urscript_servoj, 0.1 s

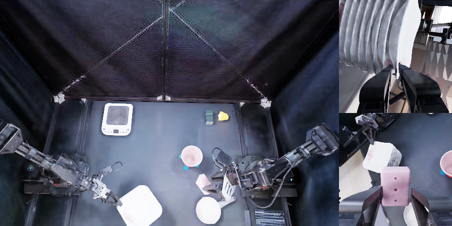R joints 29 -35 27 -25 58 74, -85 -162 317, 1 71 -70, 78 -44 -44, 35. L joints -26 -28 72 -5 -17 -91, -143 180 143, -38 -80 -46, -11 -45 89, 8. Camera -236 5 1243, 43 -3 -90, 1 -100 3
servoj([0.5031, -0.6118, 0.4798, -0.4294, 1.0096, 1.2871]) # right
rq_move(107) # right
servoj([-0.4567, -0.4953, 1.2563, -0.0866, -0.3000, -1.5932]) # left
rq_move(223) # left

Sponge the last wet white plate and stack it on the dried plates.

servoj([0.5079, -0.6067, 0.4972, -0.4137, 1.0084, 1.2948]) # right
rq_move(255) # right
servoj([-0.4600, -0.4980, 1.2511, -0.1064, -0.2852, -1.5730]) # left
rq_move(173) # left
